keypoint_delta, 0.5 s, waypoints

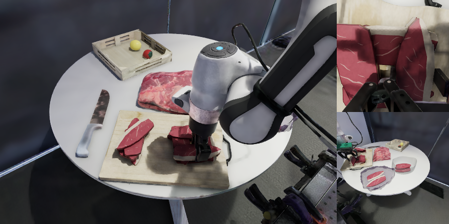R 106 558 389, 1 100 0, 9 0 -100, 59. Camera 606, 2 71 70, 100 -3 0

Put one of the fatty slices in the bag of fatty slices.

R501487501503499466496499531
